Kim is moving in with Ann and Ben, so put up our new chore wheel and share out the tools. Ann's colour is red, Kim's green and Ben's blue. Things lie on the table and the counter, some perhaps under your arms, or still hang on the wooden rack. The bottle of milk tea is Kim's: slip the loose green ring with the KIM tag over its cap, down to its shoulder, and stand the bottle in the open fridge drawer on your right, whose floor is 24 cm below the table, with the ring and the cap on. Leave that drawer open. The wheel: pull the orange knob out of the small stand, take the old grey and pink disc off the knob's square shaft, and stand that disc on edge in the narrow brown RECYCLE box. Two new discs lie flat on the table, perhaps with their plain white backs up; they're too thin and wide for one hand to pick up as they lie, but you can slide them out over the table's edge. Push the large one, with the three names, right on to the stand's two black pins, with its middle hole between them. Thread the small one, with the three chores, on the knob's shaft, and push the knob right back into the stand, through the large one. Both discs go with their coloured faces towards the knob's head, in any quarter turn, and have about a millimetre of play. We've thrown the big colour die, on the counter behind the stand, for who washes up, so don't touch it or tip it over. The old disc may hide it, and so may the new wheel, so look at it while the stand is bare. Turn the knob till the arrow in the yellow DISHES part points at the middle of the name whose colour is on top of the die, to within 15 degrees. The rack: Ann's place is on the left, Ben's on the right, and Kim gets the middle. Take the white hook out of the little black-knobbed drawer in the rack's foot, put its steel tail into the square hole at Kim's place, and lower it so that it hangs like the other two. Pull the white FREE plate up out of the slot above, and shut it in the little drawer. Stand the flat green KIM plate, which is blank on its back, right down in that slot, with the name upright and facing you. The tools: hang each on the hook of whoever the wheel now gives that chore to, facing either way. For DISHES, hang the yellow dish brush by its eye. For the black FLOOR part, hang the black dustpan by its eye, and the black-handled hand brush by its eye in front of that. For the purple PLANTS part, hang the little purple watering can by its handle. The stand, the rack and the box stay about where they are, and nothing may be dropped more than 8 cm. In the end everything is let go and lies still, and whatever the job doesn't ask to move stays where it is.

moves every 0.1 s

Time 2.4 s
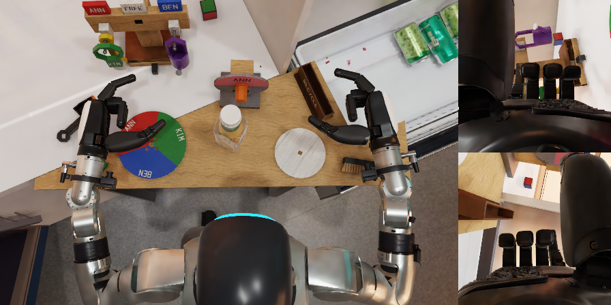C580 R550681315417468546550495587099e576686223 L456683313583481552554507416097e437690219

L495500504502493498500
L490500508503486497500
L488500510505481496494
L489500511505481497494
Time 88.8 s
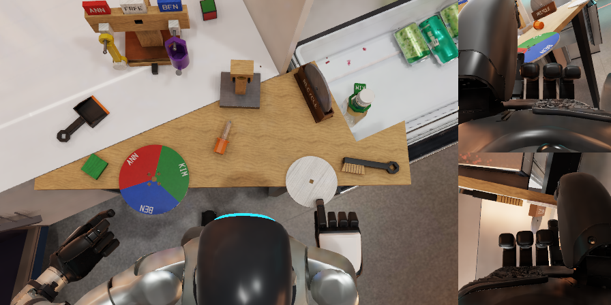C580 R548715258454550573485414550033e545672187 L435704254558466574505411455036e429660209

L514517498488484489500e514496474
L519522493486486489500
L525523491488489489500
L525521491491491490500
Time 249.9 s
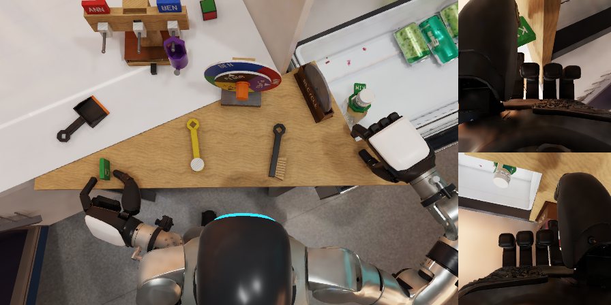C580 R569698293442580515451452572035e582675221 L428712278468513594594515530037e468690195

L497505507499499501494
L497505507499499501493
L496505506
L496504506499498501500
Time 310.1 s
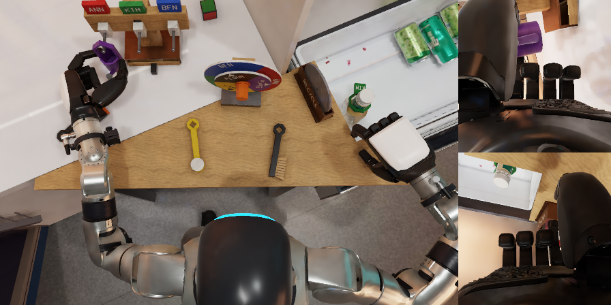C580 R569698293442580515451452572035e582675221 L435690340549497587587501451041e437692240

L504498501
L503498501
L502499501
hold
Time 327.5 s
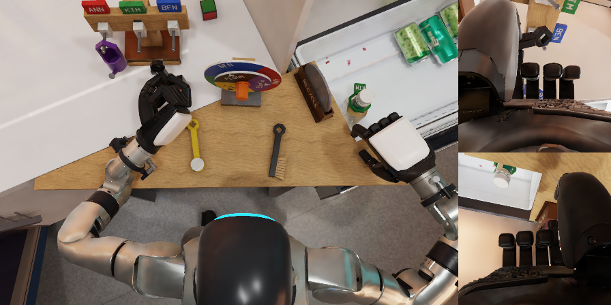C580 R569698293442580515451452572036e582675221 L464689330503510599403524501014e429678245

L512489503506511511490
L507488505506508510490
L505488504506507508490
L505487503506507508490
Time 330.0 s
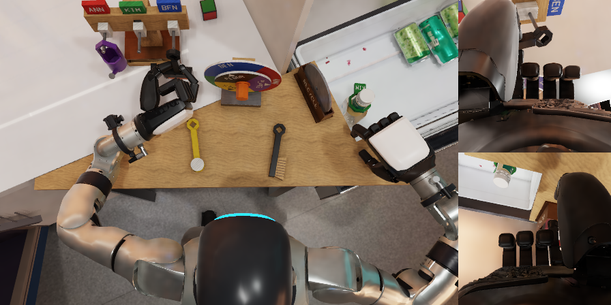C580 R569698293442580515451452572036e582675221 L470683335520503598402504520014e430673252

L499503509
L499503511
L498503511
L499503509
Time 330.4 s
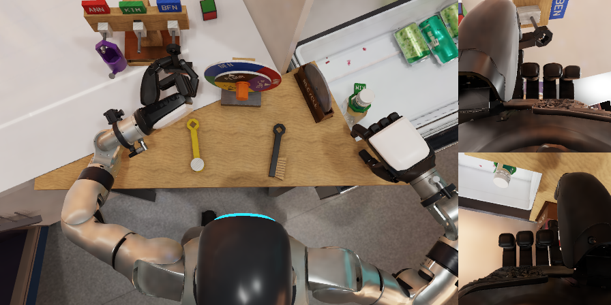C580 R569698293442580515451452572036e582675221 L470683338520503598402504520014e431675254

L499503509
L499503508
L499502508
L499502506
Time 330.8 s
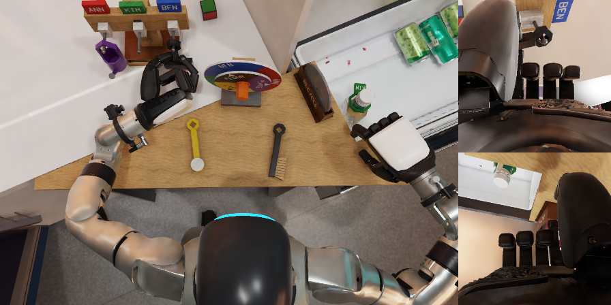C580 R569698293442580515451452572036e582675221 L470684340520503598402504520014e432675256

L499502503
L500502501
hold
hold
L500501505
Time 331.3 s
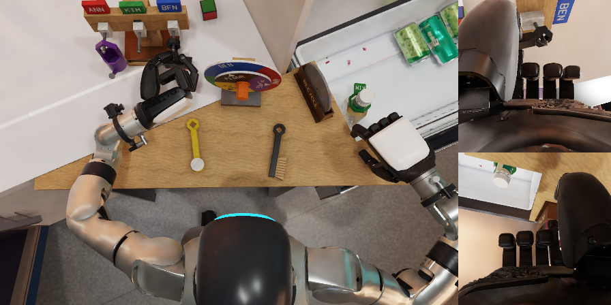C580 R569698293442580515451452572036e582675221 L470684341520503598402504520014e433676257

L500501508
L499501509
L498501508
L499503507
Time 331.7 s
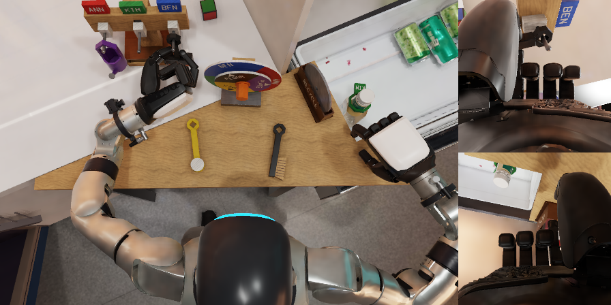C580 R569698293442580515451452572036e582675221 L470684344520504598402504520014e434677259

L499505507
L499505505
L499503503
hold
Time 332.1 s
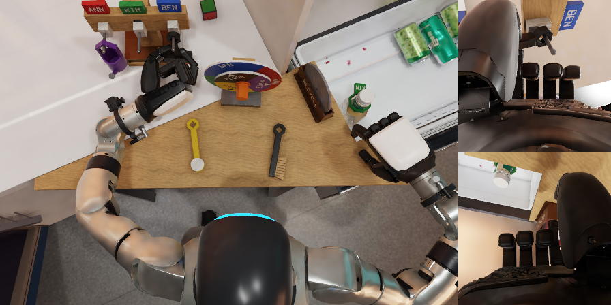C580 R569698293442580515451452572036e582675221 L469685345520504598402504520014e436678260

hold
hold
L501500501500500500527
L501501501500500500527
L501500500500500500517
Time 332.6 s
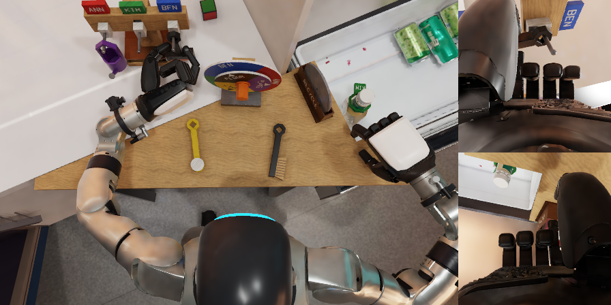C580 R569698293442580515451452572036e582675221 L470685345520503598402504520028e436678260

L500501500500500500506
hold
hold
hold
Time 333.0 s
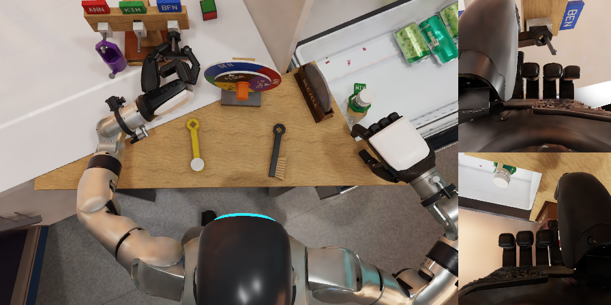C580 R569698293442580515451452572036e582675221 L469685345520503598402504520029e436677259

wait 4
L497494488
L493489476
L494495464499502502500
L499505461498504503500
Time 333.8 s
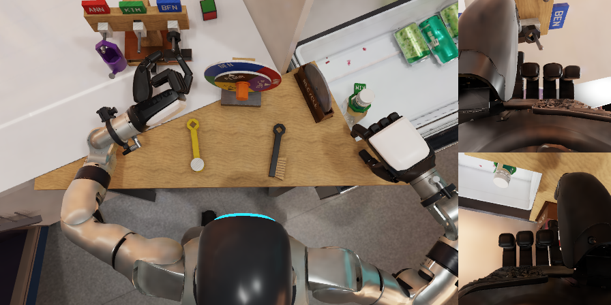C580 R569698293442580515451452572036e582675221 L466684337519505598402503519029e431674254

L502507471499503503500
L509513474496504500500
L515521474491505498500
L515524473489505498500
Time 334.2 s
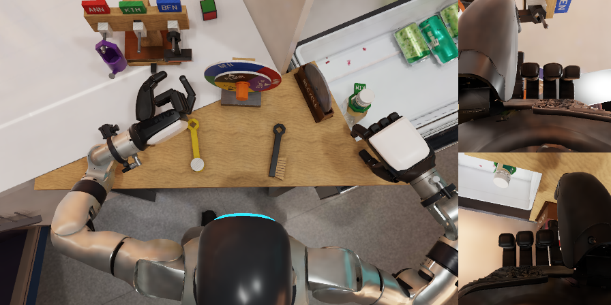C580 R569698293442580515451452572036e582675221 L468688328523511597403506523029e428672248

L521523474486505496500
L526522475483505494500
L531522476480505492500
L532522478478505492500
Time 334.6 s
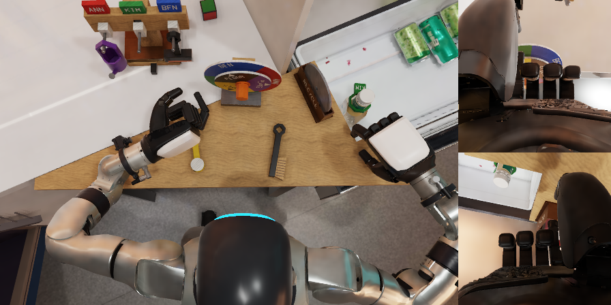C580 R569698293442580515451452572036e582675221 L477694322529525592405518525029e427670246

L533520480477505492500
L533519481476505493500
L535516481477506494500
L535515481477506494500
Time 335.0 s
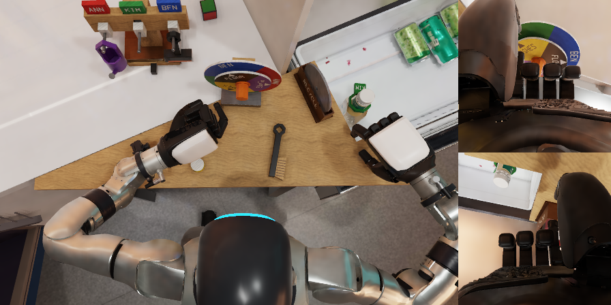C580 R569698293442580515451452572036e582675221 L487699317537544582408533523030e426668247

L536514480477506496500
L538514480476507497500
L541513478476508500505
L541512477476508501505
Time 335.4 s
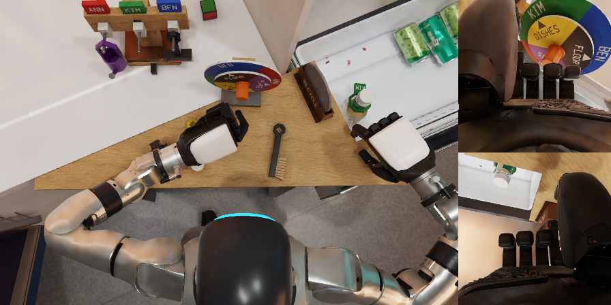C580 R569698293442580515451452572036e582675221 L499702313543562566411542518030e428667251

L540511476476508505505
L538509476477508508500
L525507482485506507500
L521506483486505508500
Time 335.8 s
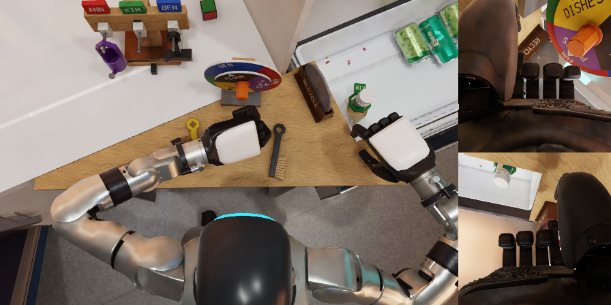C580 R569698293442580515451452572036e582675221 L510704308541578547409539515031e430666257

L520504486486504509500
L518501488489504508500
L514503489488503508500
L511503493489501508500
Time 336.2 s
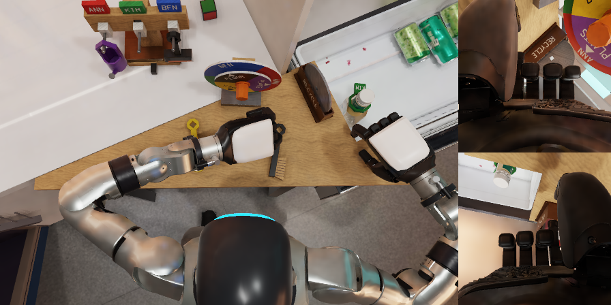C580 R569698293442580515451452572036e582675221 L516705305535587534406533513031e434664263

L513500493489501507500
L508501495492501505500
L506500497493501504500
L506500498493501503500
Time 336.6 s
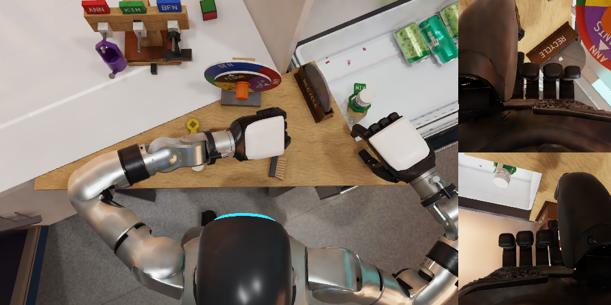C580 R569698293442580515451452572036e582675221 L520705303530592524405528510031e438663268

L508499497492501503500
L508499497492501504500
L508500497493501504500
L505501498495501503500
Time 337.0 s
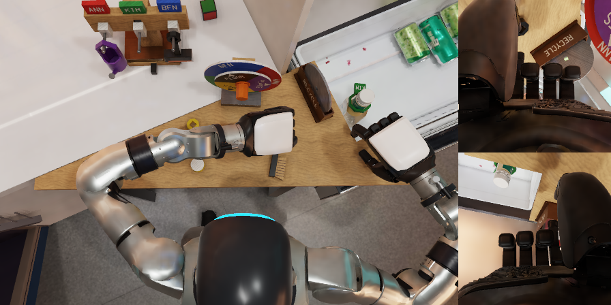C580 R569698293442580515451452572036e582675221 L523705302527595515404526508031e442662272

hold
hold
hold
hold
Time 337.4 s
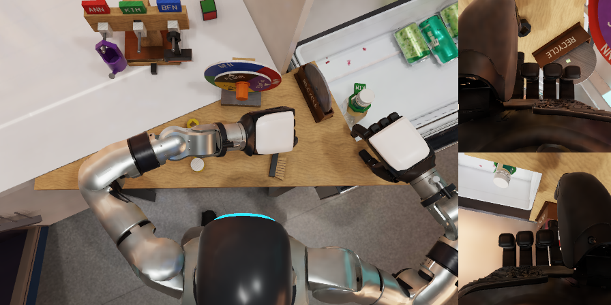C580 R569698293442580515451452572036e582675221 L523706302526596513403525508031e442662272

hold
L500498501
L500498501
L500498502
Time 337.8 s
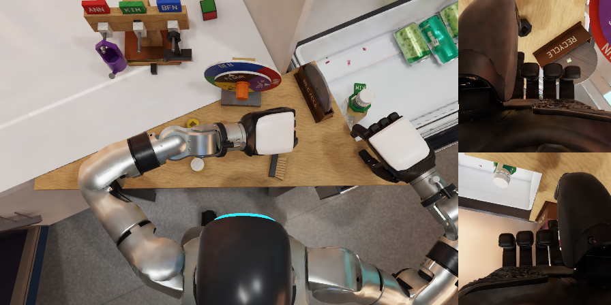C580 R569698293442580515451452572036e582675221 L523706302526596513403525508031e443662272

L500499502
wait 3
L503505498501499498500
L506511495501498497500
L507516493501499498500
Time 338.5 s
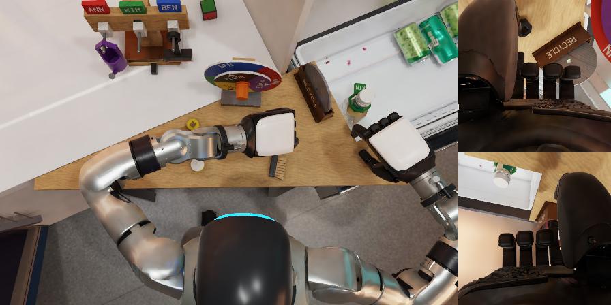C580 R569698293442580515451452572036e582675221 L524707301527595515404526507031e442664272

L506517492
L503513494
L502512494
L502512494
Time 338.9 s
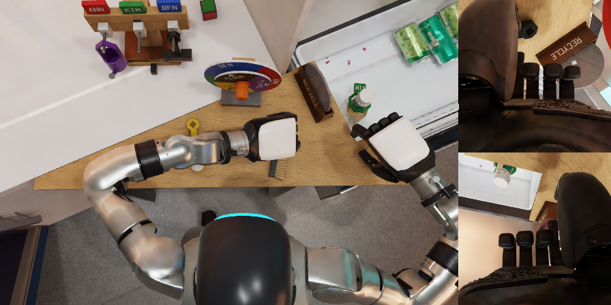C580 R569698293442580515451452572036e582675221 L525711300527595516404527507031e443666272

L503514493
L502511494
L501510495499500500491
L500510496499500500491
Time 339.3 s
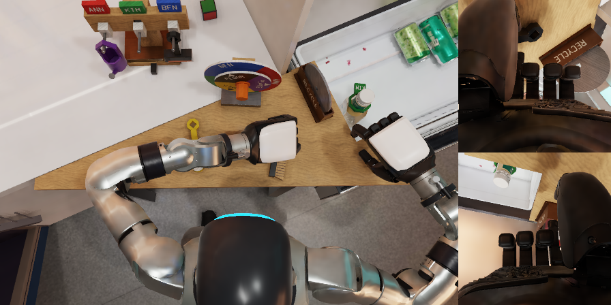C580 R569698293442580515451452572036e582675221 L526713300527595516404527507031e444668272

L501511496499500500485
L501511496499501500487
L500509496
L499507496
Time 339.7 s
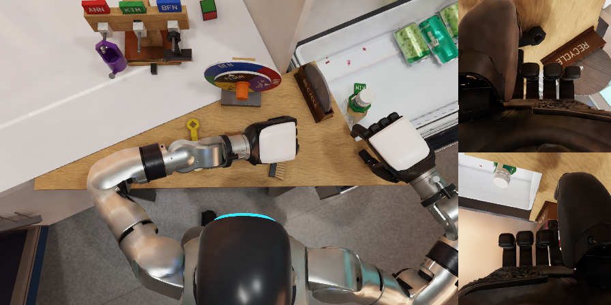C580 R569698293442580515451452572036e582675221 L526715300528595516404527507016e444669272

L500505495
L500504496
L500504496
L500504496
L500503496
